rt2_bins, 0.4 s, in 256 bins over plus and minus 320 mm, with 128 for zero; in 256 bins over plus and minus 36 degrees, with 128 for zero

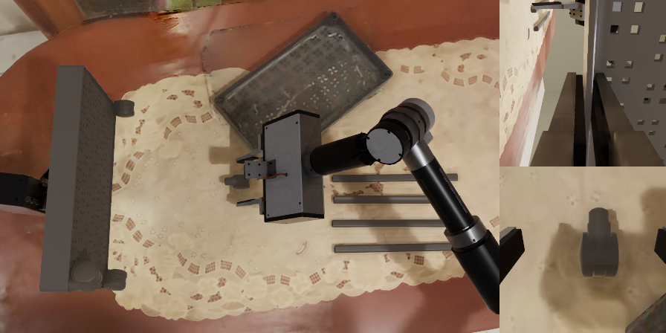R 451 -72 55, -1 59 -81, 100 0 -1, 67. L 406 148 113, -12 -99 1, 0 1 100, 3. Camera 301 -69 872, 21 -2 -98, -1 -100 1

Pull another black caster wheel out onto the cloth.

0 138 140 134 139 128 128 49 128 128 128 128 128 128 255
